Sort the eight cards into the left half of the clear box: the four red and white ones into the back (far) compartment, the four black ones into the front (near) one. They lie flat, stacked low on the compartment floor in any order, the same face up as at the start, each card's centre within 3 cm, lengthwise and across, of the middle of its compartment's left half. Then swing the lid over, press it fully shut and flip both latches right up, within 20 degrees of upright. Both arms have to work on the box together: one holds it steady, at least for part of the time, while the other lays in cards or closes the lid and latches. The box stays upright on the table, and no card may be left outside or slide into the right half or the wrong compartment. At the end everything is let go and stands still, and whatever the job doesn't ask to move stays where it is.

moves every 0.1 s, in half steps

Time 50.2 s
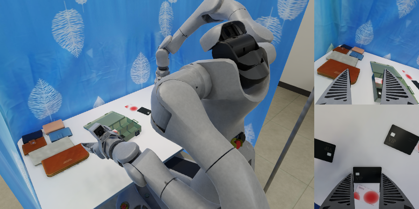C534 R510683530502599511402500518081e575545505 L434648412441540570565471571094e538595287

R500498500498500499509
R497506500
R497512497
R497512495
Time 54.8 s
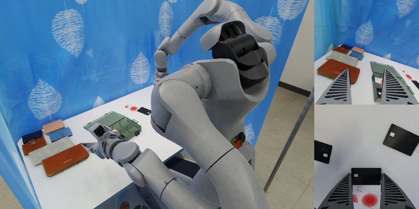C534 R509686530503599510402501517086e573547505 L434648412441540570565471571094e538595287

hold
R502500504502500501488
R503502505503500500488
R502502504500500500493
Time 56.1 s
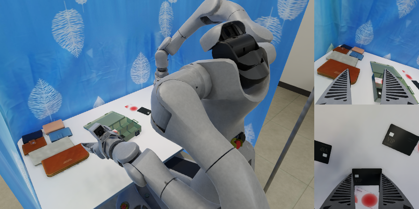C534 R509685530501599510402500518074e574547505 L434648412441540570565471571094e538595287

R500492500500500500512
R499494502502500501512
R499494502502500501507
R496494505
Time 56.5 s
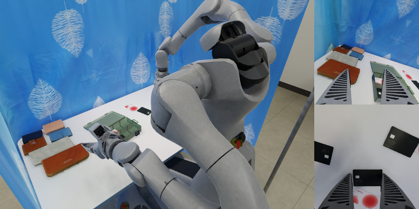C534 R509685529501600510401500517084e574547505 L434648412441540570565471571094e538595287

R496494507
R496496507
R496498507
R495502509
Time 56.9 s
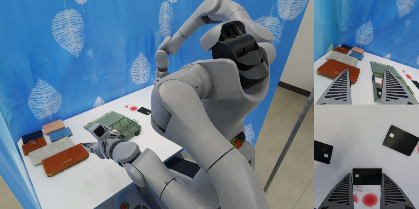C534 R509685530501599510402499518084e574547505 L434648412441540570565471571094e538595287

R496504507
R498508499
R498508496
R498506496
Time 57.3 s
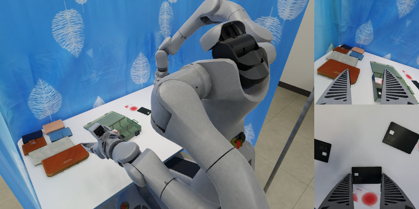C534 R509686531501599511402499518084e574547505 L434648412441540570565471571094e538595287

R498504496
R497502495
R498502496
R498502496
R498502496
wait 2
R498500499498500499492
R498500499498500499492
R496500499500500500494
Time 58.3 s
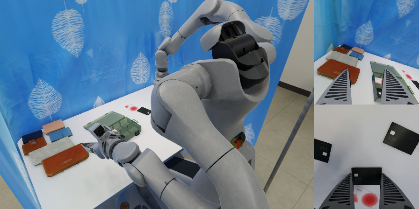C534 R509686531502599510402500517079e573548505 L434648412441540570565471571094e538595287

hold
hold
hold
R498500499500500500507
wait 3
R492476491
R487452484
R473432464500496500500
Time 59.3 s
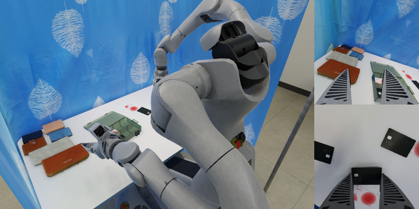C534 R508682529502599510401500517079e573545505 L434648412441540570565471571094e538595287

R461426446502492501500
R444448421502480501500
R437472407501470498500
R434492395501464498500
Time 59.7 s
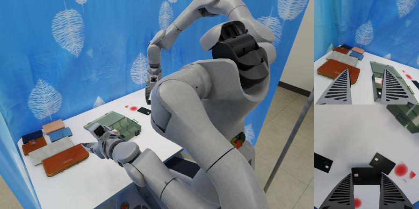C534 R497673513500599510400499504079e568538501 L434648412441540570565471571094e538595287

R433498394501462498500
R433502391501462498500
R435504388500460497500
R438504387500460497500
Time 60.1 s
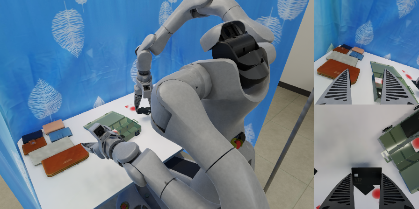C534 R481672489496599510404499473079e553538495 L434648412441540570565471571094e538595287

R435504390501462498500
R434504389501462498500
R434504389500460497500
R434504389500460497500
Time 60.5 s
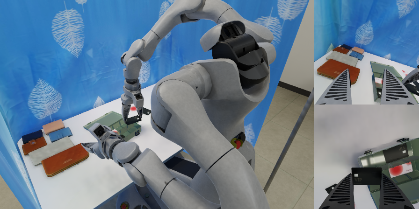C534 R468672469494599509413499452079e541541488 L434648412441540570565471571094e538595287

R432506388501462498500
R440506397501464498500
R447506408501468498500
R462504434501476498500
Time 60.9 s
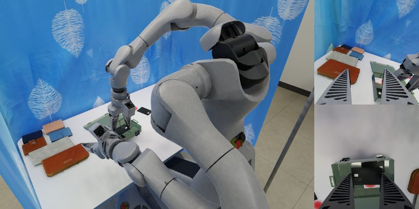C534 R454672447492599508428500430079e529548477 L434648412441540570565471571094e538595287

R475502452500484497500e480542480
R488500480498492499500e493532496
R501506493
R502502504
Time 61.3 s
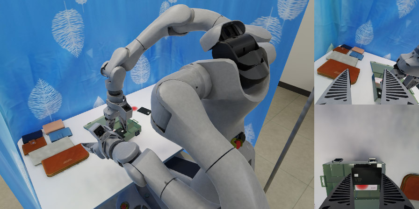C534 R452673442492599506432499426079e527553474 L434648412441540570565471571094e538595287

R502500504
R502500504
R502500504
R502500504
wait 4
R503520503
R506540502
R504548498
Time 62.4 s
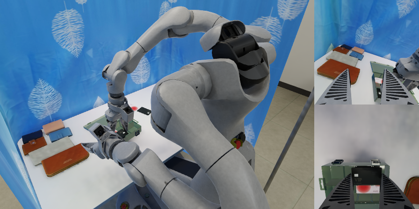C534 R453677443493600507433500426079e527555475 L434648412441540570565471571094e538595287

R500546497e497550503
R497536497e500550506
R498530493
R495514496500502500514
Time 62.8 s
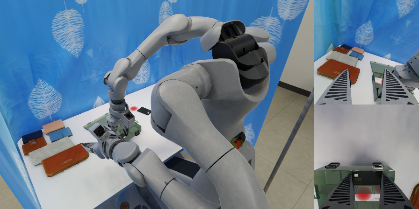C534 R454684443493600507433500426079e527562476 L434648412441540570565471571094e538595287

R494504498502502501508
R496500499
hold
hold
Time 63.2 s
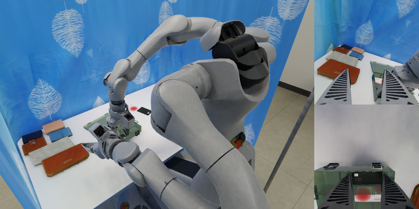C534 R453684443493599507432501426088e526562475 L434648412441540570565471571094e538595287

R497498500
R497470500
R497440500
R497406500e513454516
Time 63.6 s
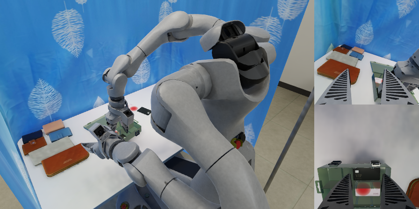C534 R453679443492599508432501426088e527559476 L434648412441540570565471571094e538595287

R499388502e516442516
R500406503
R499426504
R501460498
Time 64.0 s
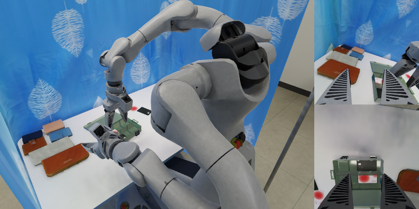C534 R453661444492599508432501427088e529550478 L434648412441540570565471571094e538595287

R501484498
R503496497
R504496495
R502496494
R501496496
